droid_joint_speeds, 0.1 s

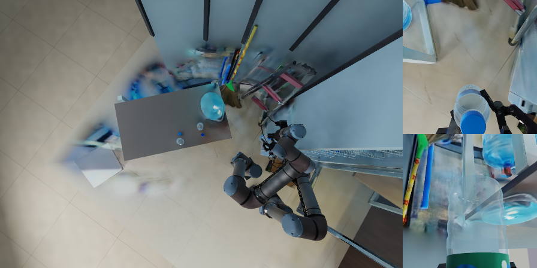R joints 134 -84 124 -190 -49 -20, 198 408 228, 2 93 -36, -100 2 1, 53. L joints 106 -119 91 -63 -90 141, 197 403 358, 0 0 -100, 82 -57 0, 50. Camera -272 614 1488, 6 9 -99, 82 -58 0

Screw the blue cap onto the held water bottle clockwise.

[-0.06, -0.16, 0.09, 0.00, -0.22, 0.15, 0.84, 0.00, -0.01, 0.04, -0.02, 0.00, 0.00, 0.42]
